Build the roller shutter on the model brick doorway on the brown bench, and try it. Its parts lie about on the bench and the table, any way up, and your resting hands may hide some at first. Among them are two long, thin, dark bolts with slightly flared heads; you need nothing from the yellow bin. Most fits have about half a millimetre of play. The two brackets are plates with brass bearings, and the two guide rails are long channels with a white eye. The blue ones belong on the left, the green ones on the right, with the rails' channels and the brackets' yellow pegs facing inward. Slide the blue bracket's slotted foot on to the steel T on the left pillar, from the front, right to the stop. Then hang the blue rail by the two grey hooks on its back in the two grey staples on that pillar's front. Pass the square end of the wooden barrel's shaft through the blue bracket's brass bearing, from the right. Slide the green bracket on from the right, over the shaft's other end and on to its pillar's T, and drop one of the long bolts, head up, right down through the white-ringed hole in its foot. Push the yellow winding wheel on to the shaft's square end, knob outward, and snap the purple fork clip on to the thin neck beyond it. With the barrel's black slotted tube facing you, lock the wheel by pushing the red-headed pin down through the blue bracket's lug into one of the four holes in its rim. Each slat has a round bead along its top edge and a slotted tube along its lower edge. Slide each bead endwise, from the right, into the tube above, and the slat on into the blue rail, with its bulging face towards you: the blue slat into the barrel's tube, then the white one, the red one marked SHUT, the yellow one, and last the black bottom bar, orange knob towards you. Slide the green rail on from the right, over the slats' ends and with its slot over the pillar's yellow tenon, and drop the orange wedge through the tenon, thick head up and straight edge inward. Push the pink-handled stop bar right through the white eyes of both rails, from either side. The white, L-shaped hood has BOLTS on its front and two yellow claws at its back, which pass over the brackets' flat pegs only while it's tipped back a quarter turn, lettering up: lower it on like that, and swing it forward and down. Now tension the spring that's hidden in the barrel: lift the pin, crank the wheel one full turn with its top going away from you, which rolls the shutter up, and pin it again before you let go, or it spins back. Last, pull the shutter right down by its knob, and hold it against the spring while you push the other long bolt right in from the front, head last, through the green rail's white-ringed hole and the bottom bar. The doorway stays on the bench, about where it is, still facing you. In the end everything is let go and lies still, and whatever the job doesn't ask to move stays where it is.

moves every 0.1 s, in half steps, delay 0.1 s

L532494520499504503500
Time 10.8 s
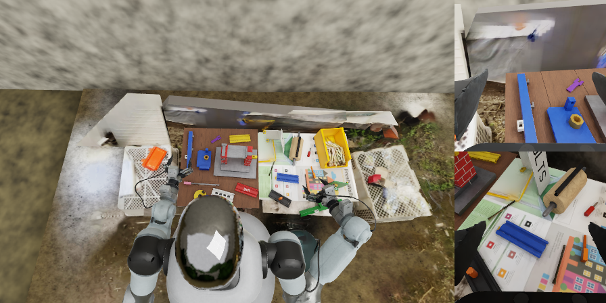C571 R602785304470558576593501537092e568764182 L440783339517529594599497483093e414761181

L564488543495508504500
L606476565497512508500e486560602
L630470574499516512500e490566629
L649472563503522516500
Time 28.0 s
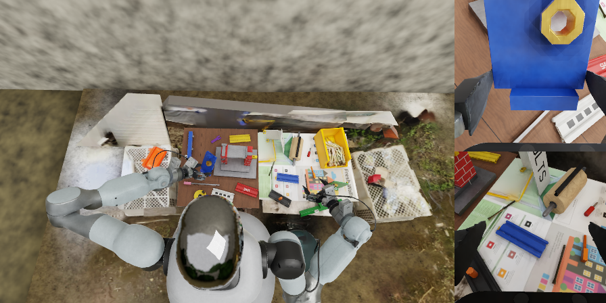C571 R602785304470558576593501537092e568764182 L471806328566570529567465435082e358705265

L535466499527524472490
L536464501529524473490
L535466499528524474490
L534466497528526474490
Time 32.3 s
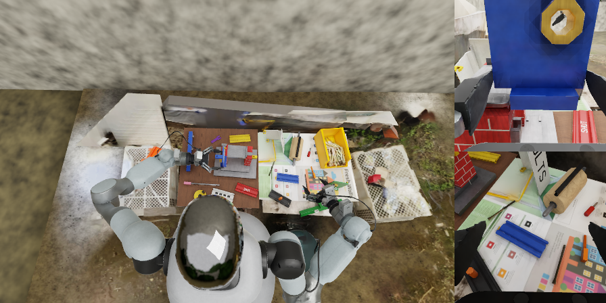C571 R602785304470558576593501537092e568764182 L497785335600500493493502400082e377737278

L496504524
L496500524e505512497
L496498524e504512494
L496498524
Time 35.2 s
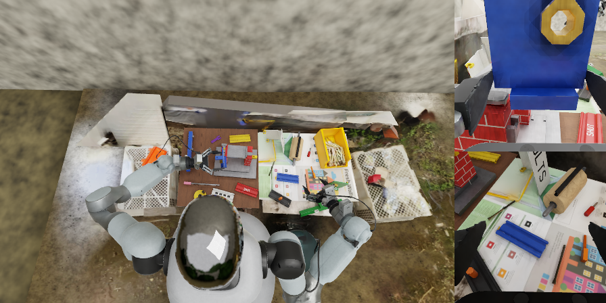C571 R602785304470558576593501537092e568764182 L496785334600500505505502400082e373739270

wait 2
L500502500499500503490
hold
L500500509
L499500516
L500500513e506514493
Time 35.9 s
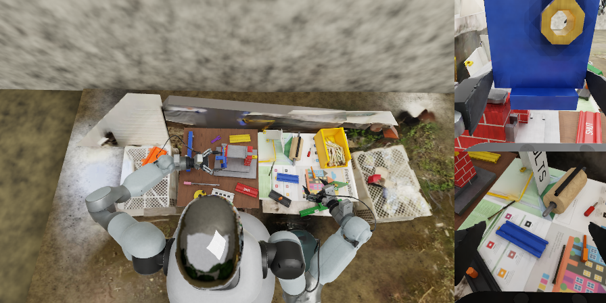C571 R602785304470558576593501537092e568764182 L496785334600501505505501400082e373739269

L500502509e505516487
L499506503
L497506504
L495504504500512500490
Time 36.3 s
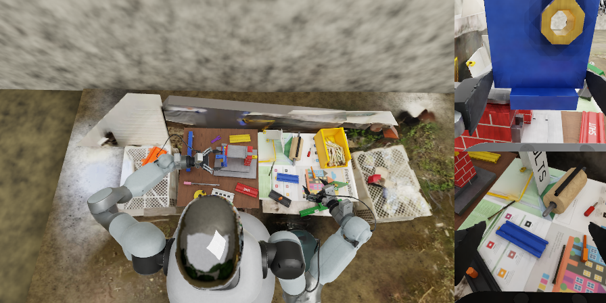C571 R602785304470558576593501537092e568764182 L497785336600501505505501400082e375741269

L494502505500524500490
L495498522501516502490
L493502528501506502490e522516514
L494502525e517518503
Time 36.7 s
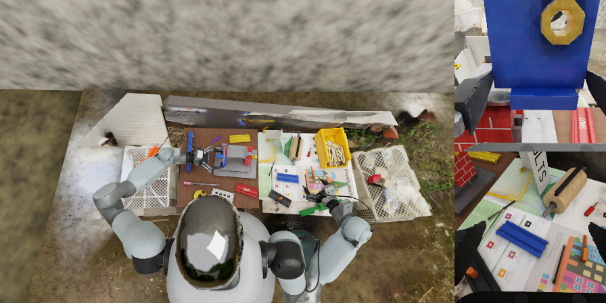C571 R602785304470558576593501537092e568764182 L497785335600502491491501400082e378742274

L494498525
L494496525
L494496525
L494496525
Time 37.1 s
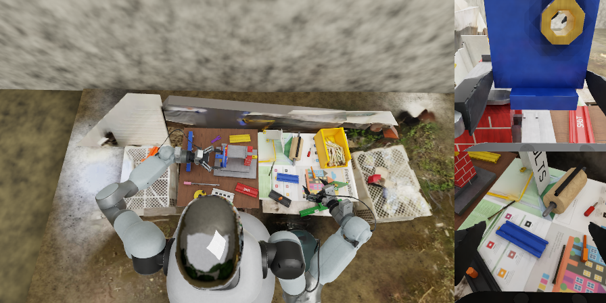C571 R602785304470558576593501537092e568764182 L497786335599502489489501401082e379744273

L494496525
L494496525
L494496525
L494496525
L494496525
L494496525
L494496525
L494496525
L494496525
L494496516500488500490
L496494506500480500490
L496494497502476499490
L495492489502478499490
L498492490500488500490
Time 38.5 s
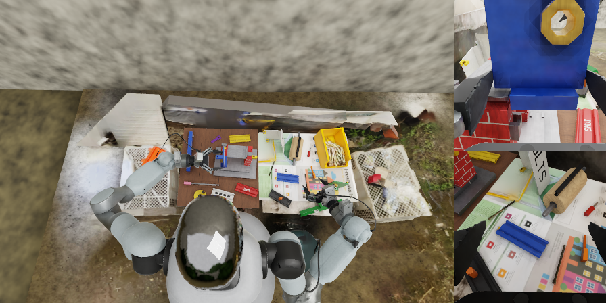C571 R602785304470558576593501537092e568764182 L496786335600502503503501400082e375743268

L503492492e495504485
L502496499e503508492
hold
hold
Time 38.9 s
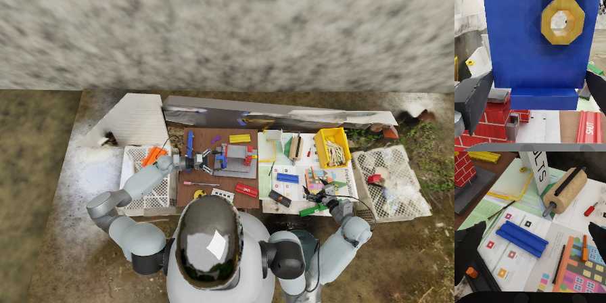C571 R602785304470558576593501537092e568764182 L496785334600502506506501400082e373743265

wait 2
L501498502
L502498508
L501500515
L499500516
L499502512
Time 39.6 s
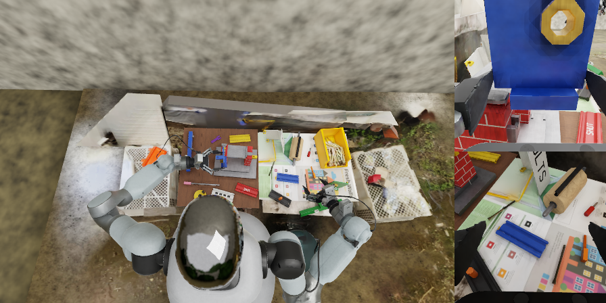C571 R602785304470558576593501537092e568764182 L497785335600502505505501400082e374744265

L498504505e506512493
L500504504e507514490
L495504504500512500490
L493502508500526500490
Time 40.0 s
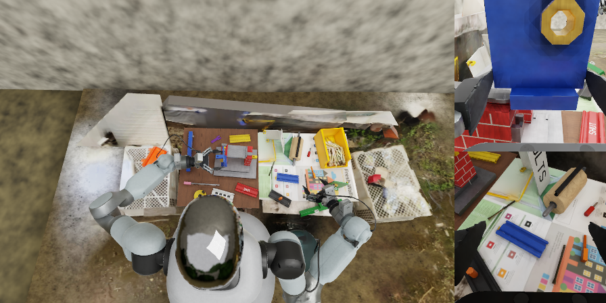C571 R602785304470558576593501537092e568764182 L497785336600502505505501400082e375745265

L492498526500516500490
L494502529501504502490
L494502525501500502490
L494498525
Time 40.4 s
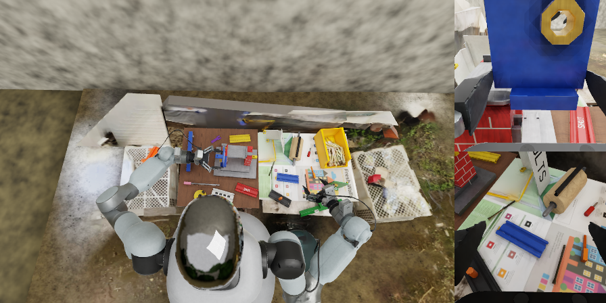C571 R602785304470558576593501537092e568764182 L497786335600501491491501400082e380747271

L494496525
L494496525
L494496525
L494496525
L494496525
L494496525
L494494525
L494494525
L494496525
L494496525
L494494525
L494494525
L494494516500486500490
L496494506500478500490
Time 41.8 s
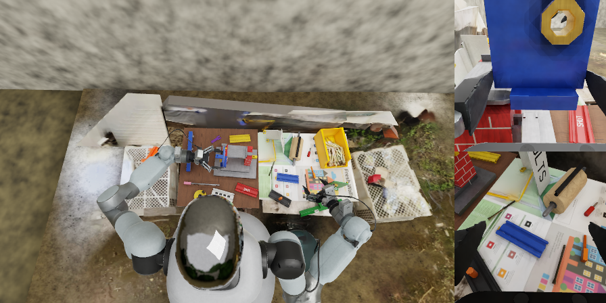C571 R602785304470558576593501537092e568764182 L497786335600502490490501400082e380747271

L496492497500476500490
L496494486502478499490
L501494484501490497490
L503494488
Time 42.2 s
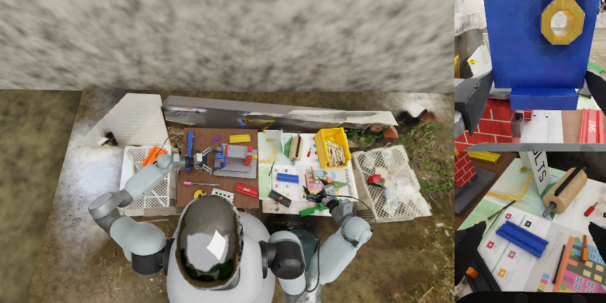C571 R602785304470558576593501537092e568764182 L496786334600502506506501400082e374745264

L501496502
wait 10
L499500503
L500500509
L501500515
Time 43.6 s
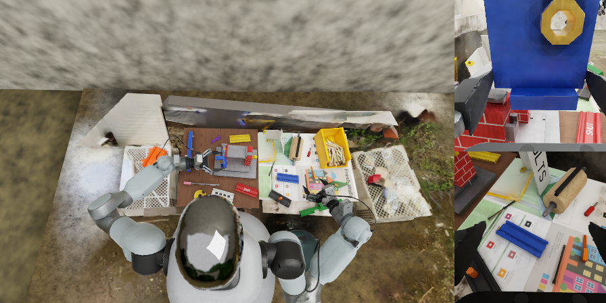C571 R602785304470558576593501537092e568764182 L496785334600501506506501400082e374745263

L501502513
L499504507
L499506503
L499506503e506512493
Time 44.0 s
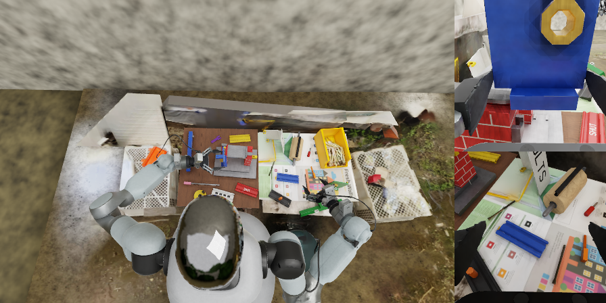C571 R602785304470558576593501537092e568764182 L497785336600501505505501400082e376746265

L495504504500512500490e519516513
L493502508500524500490
L492500521501516502490
L494502525499506503490
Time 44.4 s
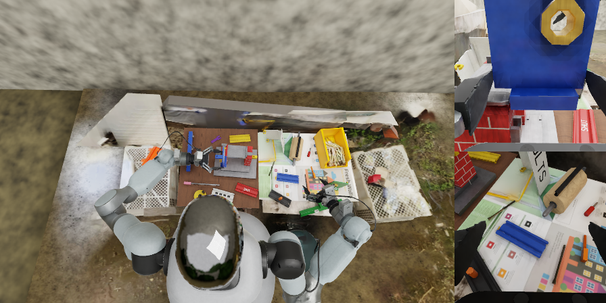C571 R602785304470558576593501537092e568764182 L497785335600501494494502400082e379748268

L497502526
L497500526
L494498525
L494496525
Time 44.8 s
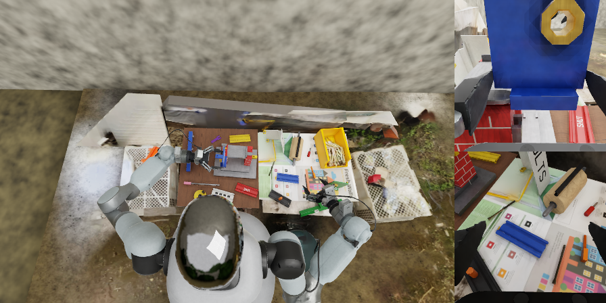C571 R602785304470558576593501537092e568764182 L497786335599502489489501401082e381748270

L494496525
L494498525
L494498525
L494496525
L494496525
L494498525
L494498525
L494496525
L494496525
L494498525
L496496515500486500490
L496494506500478500490
L496492497500476500490
L497492488500480500490
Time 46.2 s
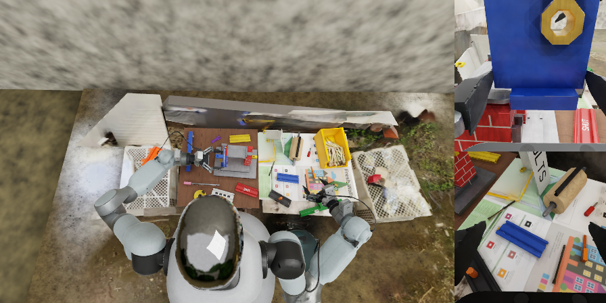C571 R602785304470558576593501537092e568764182 L497786335600501496496500400082e379748268

L501494484502490499490
L505494487
L501498497
hold
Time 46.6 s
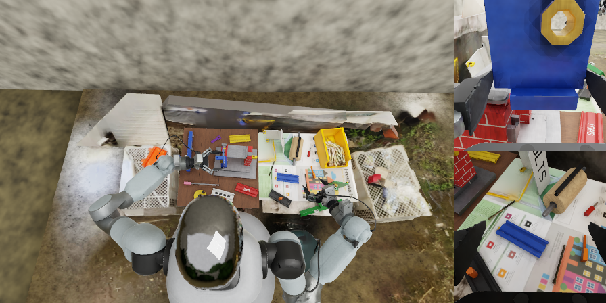C571 R602785304470558576593501537092e568764182 L496785334600501506506501400082e375746262

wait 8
L502502499
L502500508
L502500514
L502502514
L500502509
L500504504
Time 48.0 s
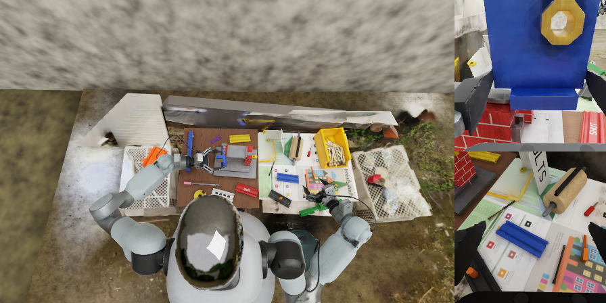C571 R602785304470558576593501537092e568764182 L496785335600502506506502400082e376747263

L501504502
L498502505501514502490
L496500506501526502490
L495498522500516500490e531514534
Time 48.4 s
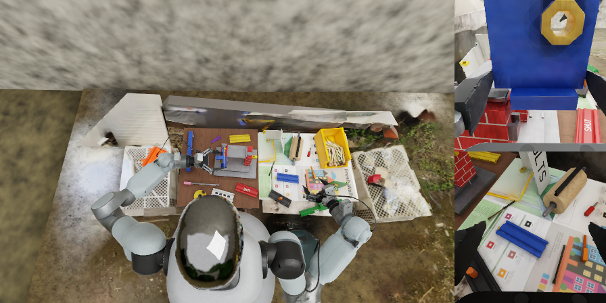C571 R602785304470558576593501537092e568764182 L497786334600502501501502400082e377747265

L496502524498506501490e524514518
L497502526498502501490
L496498524
L496496524
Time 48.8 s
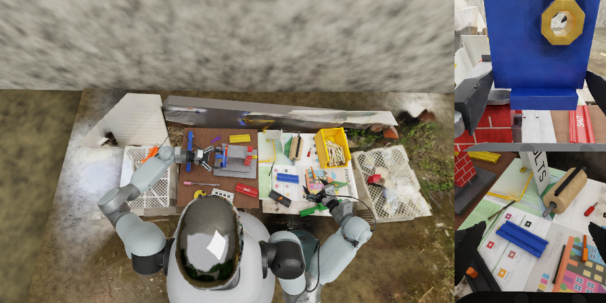C571 R602785304470558576593501537092e568764182 L497786335599502489489501401082e382749270

L497496526500494500490
L497496526500494500490
L496496524500494500490
L496496524500494500490
L496496524500494500490
L496496524500494500490
L497496526500494500490
L497496526500494500490
L496496524500494500490
L496496524500492500490
L497496526500492500490
L496496524500494500490
L496496515500486500490
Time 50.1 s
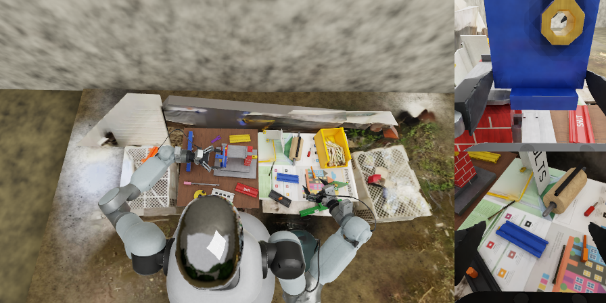C571 R602785304470558576593501537092e568764182 L497786335599502489489501401082e381749269

L496494506500478500490
L496494497500476500490
L497492488500478500490
L500492491502488499490
